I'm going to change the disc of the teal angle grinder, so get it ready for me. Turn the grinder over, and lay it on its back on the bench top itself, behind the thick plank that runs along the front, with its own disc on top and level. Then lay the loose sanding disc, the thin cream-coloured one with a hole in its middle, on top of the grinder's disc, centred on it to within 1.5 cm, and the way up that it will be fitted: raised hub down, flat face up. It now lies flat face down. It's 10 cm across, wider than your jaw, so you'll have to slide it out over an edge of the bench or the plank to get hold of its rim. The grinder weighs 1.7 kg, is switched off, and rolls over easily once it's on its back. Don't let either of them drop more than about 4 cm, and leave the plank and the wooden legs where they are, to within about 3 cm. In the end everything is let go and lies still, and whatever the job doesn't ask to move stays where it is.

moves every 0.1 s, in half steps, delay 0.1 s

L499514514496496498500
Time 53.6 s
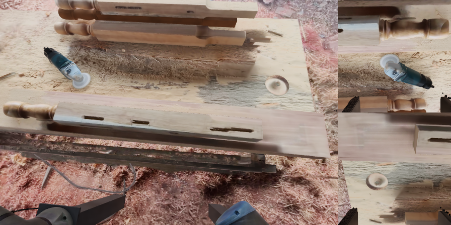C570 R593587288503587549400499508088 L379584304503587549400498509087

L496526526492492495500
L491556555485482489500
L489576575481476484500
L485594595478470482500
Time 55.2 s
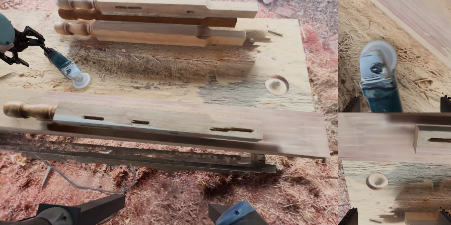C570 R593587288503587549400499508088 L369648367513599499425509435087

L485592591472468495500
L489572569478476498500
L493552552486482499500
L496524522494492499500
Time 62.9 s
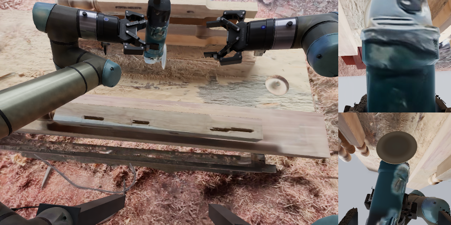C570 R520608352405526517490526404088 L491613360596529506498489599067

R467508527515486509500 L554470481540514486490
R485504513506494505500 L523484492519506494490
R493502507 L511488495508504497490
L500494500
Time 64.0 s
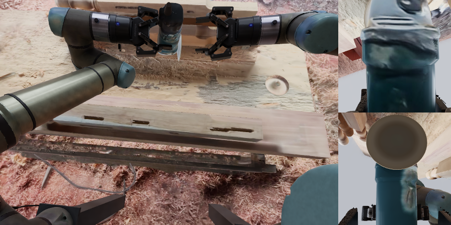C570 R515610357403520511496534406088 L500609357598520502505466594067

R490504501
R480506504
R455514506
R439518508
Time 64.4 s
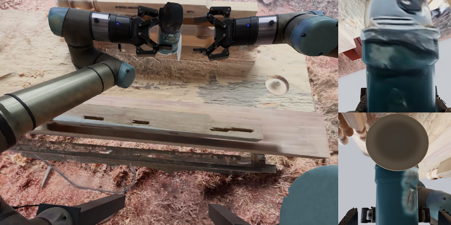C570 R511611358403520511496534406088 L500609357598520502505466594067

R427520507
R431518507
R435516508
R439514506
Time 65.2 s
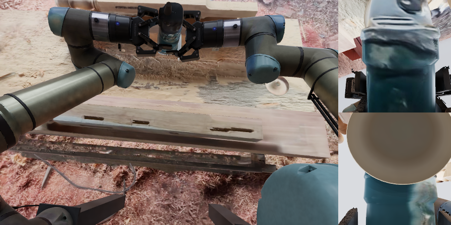C570 R492615360403520511496534406087 L500609357598520502505466594067

R500502498500500500460
R500500500500500500460
R500500500500500500460
R500500500500500500460
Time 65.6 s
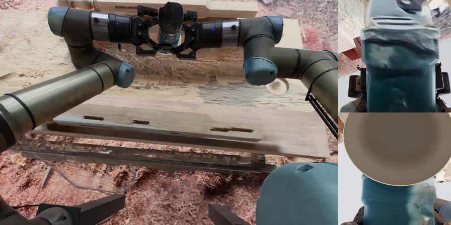C570 R491615360403520512495534406068 L500609357598520503505466594067

R500500500498500500460
hold
hold
hold
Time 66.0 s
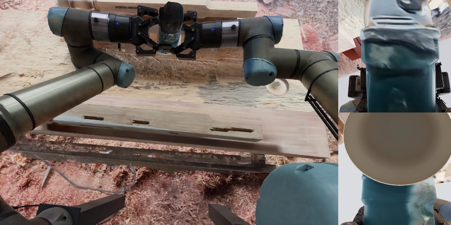C570 R491615360403520512495534406068 L500609357598520503504466594067

hold
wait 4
L500500498500500500521
L500500498500500500521
L500500500500500500521
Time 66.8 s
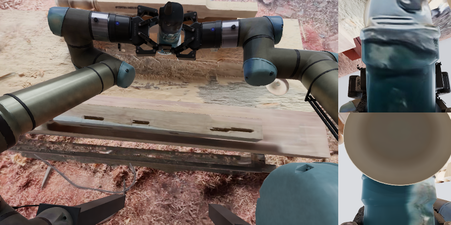C570 R491616360403520512495533406068 L500608357598520503504466594069

L500504500500498500516
L500508502
L500508502
L500504502
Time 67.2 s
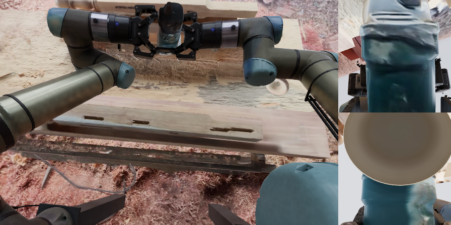C570 R491616360403520512495533406068 L500608357598519503504465594088

hold
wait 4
R520496498 L488498501
R539492496 L474496499
R569504497496502483490 L444488497
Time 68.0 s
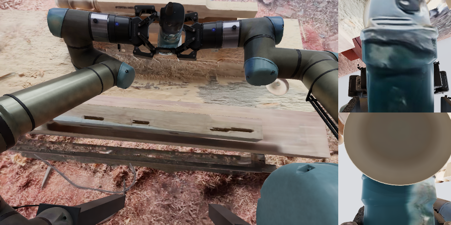C570 R493615360403520512495533406068 L499609357598520503504466594088

R580520500491502467490 L424480497
R578544504485504448490 L406474497
R562554508483506442490 L404474497
R551562509482508436490 L400474496502502504500
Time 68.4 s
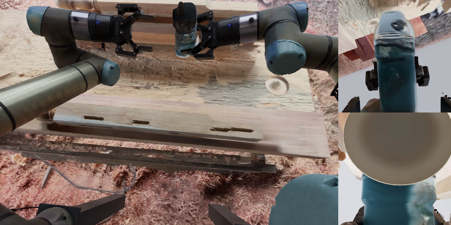C570 R508622360412546512501526403068 L482606357598520503504466594088

R551562509484508436490 L402474499501504510500
R553562509484508436490 L417476502501504514500
R553560509484508436490 L435480504501504514500
R553562511484510436490 L453486504503504514500
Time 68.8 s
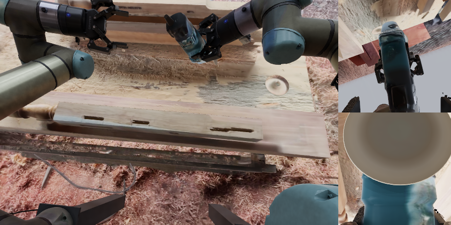C570 R517631361434574510504516401068 L468603357596526501508467594088

R553564509484510436490 L459486504503504514500
R553564509486512436490 L463484505502504516500
R555562509488512435490 L463486507502504518500
R556562507490512435490 L463484507504506520500
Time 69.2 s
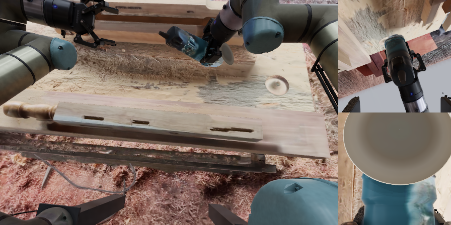C570 R526643363469595505501506400068 L461601358593536499513467594088

R555560509490512435490 L463486508502506522500
R555564509492512435490 L463486508502506522500
R555566509492512435490 L463486508502506522500
R546578506495510447490 L463486508504506522500
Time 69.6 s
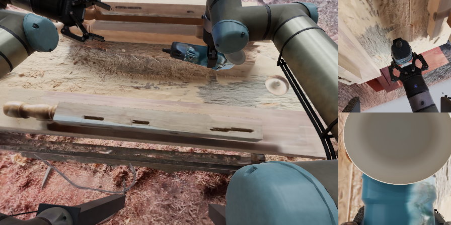C570 R536654365510599500495501400068 L454600359587549496521469593088

R533586507496508459490 L463484508504506522500
R518590502498504480490 L465486507502504520500
R508586501497502490490 L465486507502504520500
R504562498 L473488505502504516500
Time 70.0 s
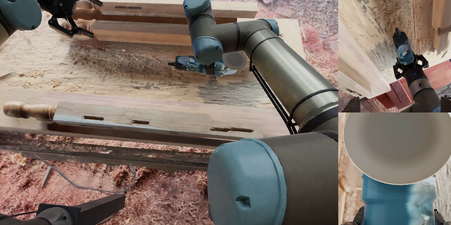C570 R542669366531595497490500400068 L447598361580560494529472592088

R502546498 L482490504503504512500
R504520498 L492496501
R504510498
hold
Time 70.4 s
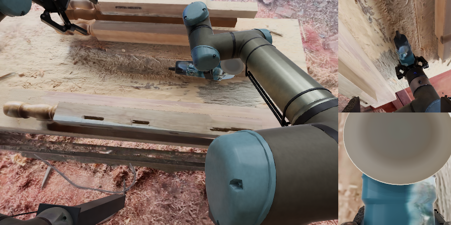C570 R542676366531595497490500400068 L444597362575566493532473591088

hold
hold
hold
hold
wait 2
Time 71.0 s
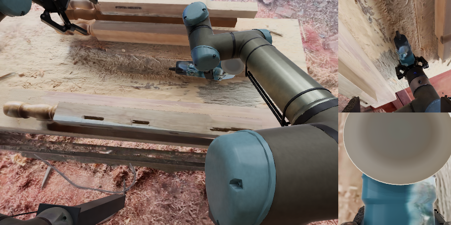C570 R542676366532595496490500400068 L444597362575566493532473591088

R500502500
R500504500
R498506500
R498506500
R498506500
R500506500
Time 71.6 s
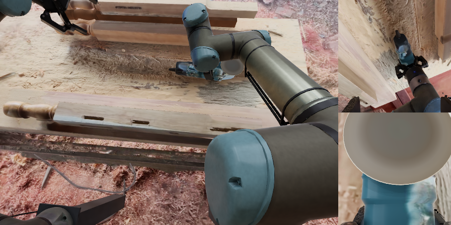C570 R542677366532595496490500400068 L444597362575566493532473591088

R500506500
R500504500
R500504500
R500504500
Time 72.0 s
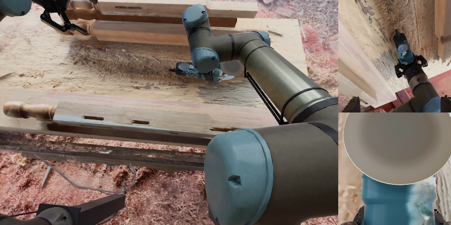C570 R542678366532595496490500400068 L444597362575566493532473591088

R500506500
R500504502
R500504502
R500504502
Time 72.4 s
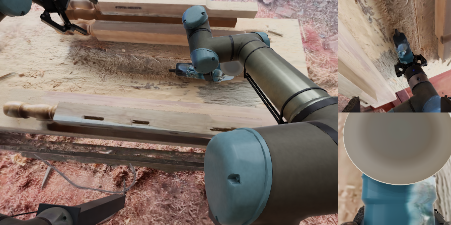C570 R542680366532595496490499400068 L444597362575566493532473591088

R500504502
R500504502
R500506500
R500506500
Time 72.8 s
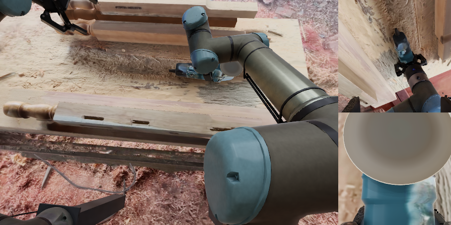C570 R542680366532595496490500400068 L444597362575566493532473591088

R500506500
hold
R500502500
R500504500
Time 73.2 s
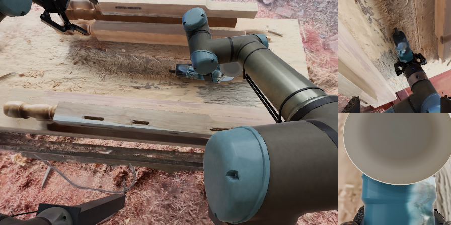C570 R542681366532595496490500400068 L444597362575566493532473591088

R500506500
R500506500
R500506500
R500506500
R500504500
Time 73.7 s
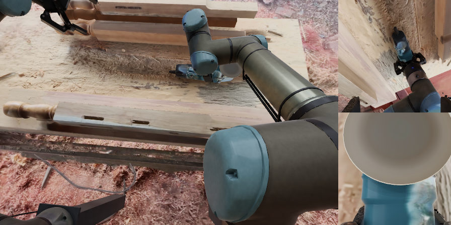C570 R542682366532595496490500400068 L444597362575566493532473591088

R500504500
R500504500
R500506500
R500506500
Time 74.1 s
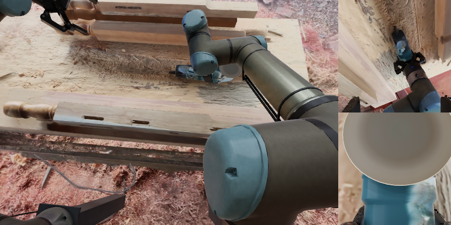C570 R542683366532595497490500400068 L444597362575566493532473591088

R500508500
R500500500
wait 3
R500500500500500500520
R500500500500500500520
R500500500500500500520
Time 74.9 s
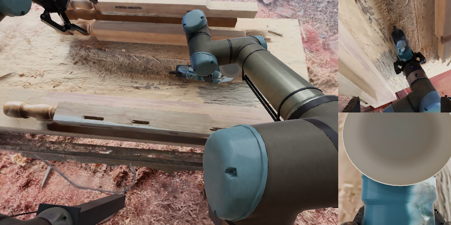C570 R542683366532595497490500400070 L444597362575566493532473591088

R500500500500500500515
hold
hold
hold
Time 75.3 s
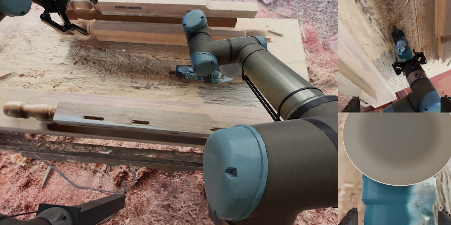C570 R542683366532595497490500400087 L444597362575566493532473591088

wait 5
R496488500
R490474501
R480442502
R472418503
R474400503502500502460
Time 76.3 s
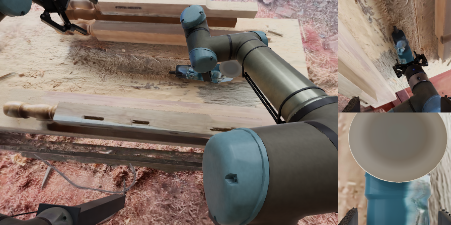C570 R540677366533594496490499400087 L444597362575566493532473591088

R480396502501500506460
R539412494502500522460
R594428487503500536460
R640450481506500545460
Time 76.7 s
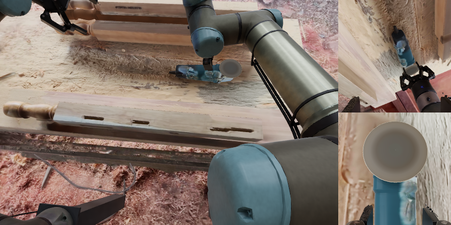C570 R541660366525597497490499400052 L444597362575566493532473591088

R640458481506500547470
R644472482506500547483
R646476482506500547500
R647488480506500547500
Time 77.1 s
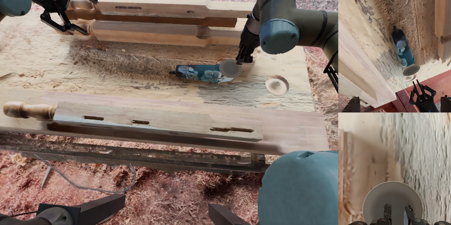C570 R567653362495600500490500400016 L444597362575566493532473591088

R647492480503500549500
R647502480503500549500
R646508482506500547500
R647520480506500547500
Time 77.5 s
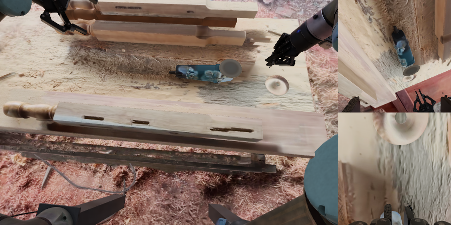C570 R598652358462592503490500400016 L444597362575566493532473591088

R644526482506500547500
R638530483504500545500
R632532485504500543500
R600526488503500532500
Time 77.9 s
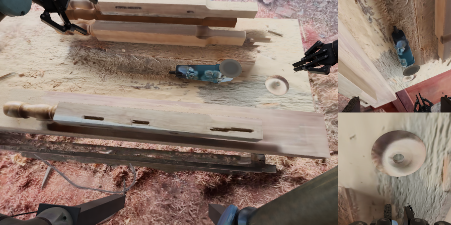C570 R620656355440580506491500400016 L444597362575566493532473591088

R573520491502500524500
R533510495501500510500
R516506500
R500502500
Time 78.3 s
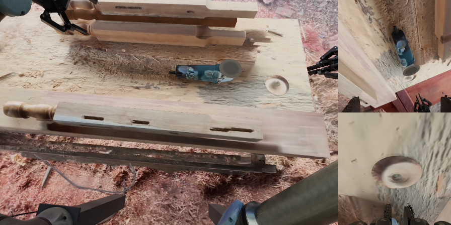C570 R632659354430571506491500400016 L444597362575566493532473591088

hold
hold
R488506501
R476514502
R447532503
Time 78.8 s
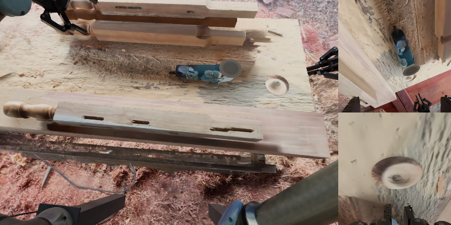C570 R631660354430571506491500400016 L444597362575566493532473591088

R431544505
R415556506
R413558508
R409558505
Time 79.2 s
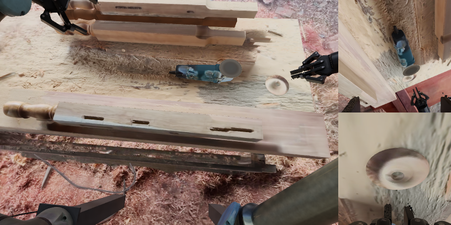C570 R619668355430571507491500400016 L444597362575566493532473591088

R409558505
R439554504
R468548503
R494536501
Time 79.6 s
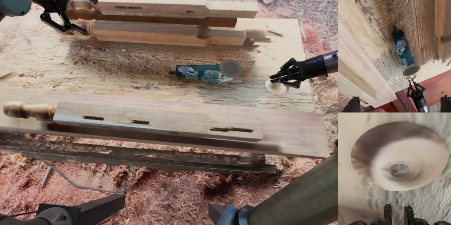C570 R606678356430571507491500400016 L444597362575566493532473591088

R494526499
R498514500
R498508498
R498504498
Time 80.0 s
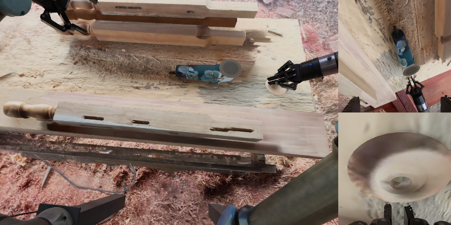C570 R605682356430571507491500400016 L444597362575566493532473591088

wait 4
R498506500
R496510500
R496512500
R496512500
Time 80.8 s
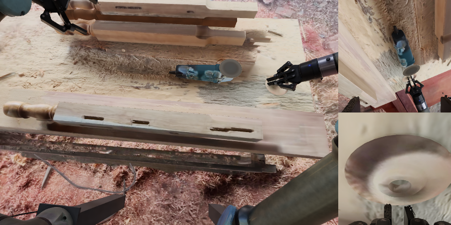C570 R605683356430571507491500400016 L444597362575566493532473591088

R498508500
R500506500
hold
hold
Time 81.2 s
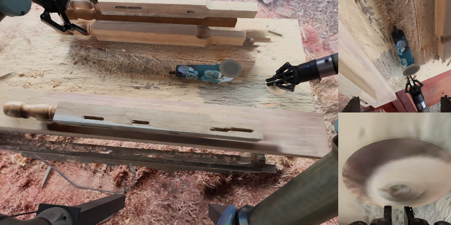C570 R604684356430571507491500400016 L444597362575566493532473591088

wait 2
R504502500
R510502499
R514502499
R520500498
R520502498
R520500498
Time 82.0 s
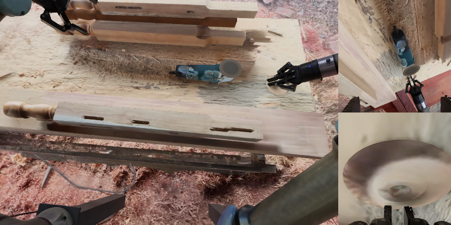C570 R606684355429571507491500400016 L444597362575566493532473591088

R518500498
R518502498
R516502498
R518502498
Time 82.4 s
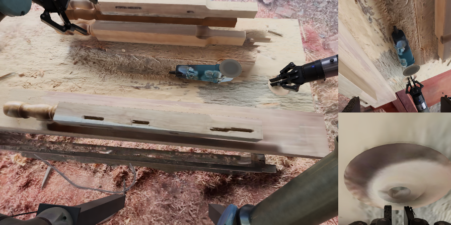C570 R609684355429571506491500400016 L444597362575566493532473591088

R520502498
R520502498
R518502498
R520502498
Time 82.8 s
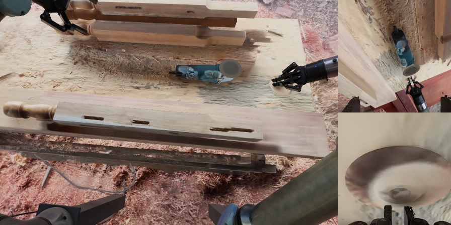C570 R611684355429571506491500400016 L444597362575566493532473591088

R524502496
R530502497
R518502496
R526502497
